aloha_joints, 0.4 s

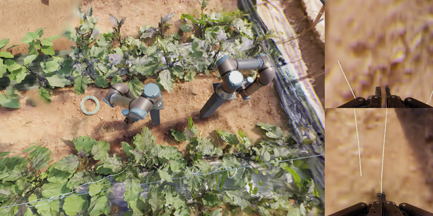R joints -39 36 77 -193 -93 -42, -54 -559 88, 7 17 -98, 99 6 8, 1. L joints 189 20 74 -184 -90 189, -206 749 177, 0 -1 -100, 100 1 0, 9. Camera 475 -292 2102, -30 4 -95, 14 99 0
[3.292, 0.348, 1.285, -3.206, -1.578, 3.299, 0.10, -0.684, 0.635, 1.350, -3.369, -1.631, -0.732, 0.01]

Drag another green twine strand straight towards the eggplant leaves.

[3.292, 0.348, 1.285, -3.206, -1.578, 3.299, 0.30, -0.684, 0.637, 1.347, -3.369, -1.632, -0.732, 0.30]
